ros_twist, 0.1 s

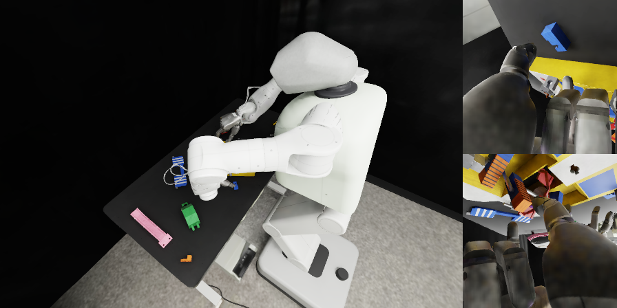R 481 -43 112, 16 40 -90, -79 -49 -36, 34, tips -48 -74 198, -45 -118 199, -24 -79 96, -4 -83 91, 16 -88 80. L 310 139 57, -35 -36 -87, 74 -67 -2, 56, tips -50 62 200, -49 129 200, -25 76 100, -5 79 94, 14 83 85. Camera -22 656 935, 36 -57 -74, -84 -54 0

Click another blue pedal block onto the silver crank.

right_twist: {linear: {x: 0.000, y: 0.000, z: 0.000}, angular: {x: 0.00, y: 0.00, z: 0.00}}
right_gripper: {position: 0.037}
right_thumb: {thumb_x: 0.000, thumb_y: 0.000, thumb_z: 0.000}
right_index: {index_x: 0.000, index_y: 0.000, index_z: 0.000}
right_middle: {middle_x: 0.000, middle_y: 0.000, middle_z: 0.000}
right_ring: {ring_x: 0.000, ring_y: 0.000, ring_z: 0.000}
right_little: {little_x: 0.000, little_y: 0.000, little_z: 0.000}
left_twist: {linear: {x: 0.006, y: 0.003, z: -0.015}, angular: {x: -0.01, y: -0.03, z: -0.09}}
left_gripper: {position: 0.059}
left_thumb: {thumb_x: 0.000, thumb_y: 0.000, thumb_z: 0.000}
left_index: {index_x: 0.000, index_y: 0.000, index_z: 0.000}
left_middle: {middle_x: 0.000, middle_y: 0.000, middle_z: 0.000}
left_ring: {ring_x: 0.000, ring_y: 0.000, ring_z: 0.000}
left_little: {little_x: 0.000, little_y: 0.000, little_z: 0.000}
